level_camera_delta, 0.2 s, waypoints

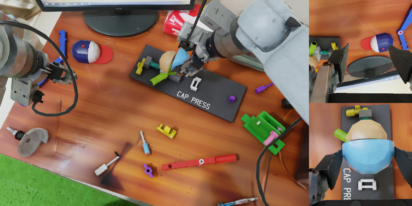R 67 718 353, -46 87 19, 42 3 91, 64. L -213 634 279, 14 95 28, -91 1 42, 55. Camera 842, 0 95 31, 100 0 0

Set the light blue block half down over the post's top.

R498499500500500500459 L500500500500500500501
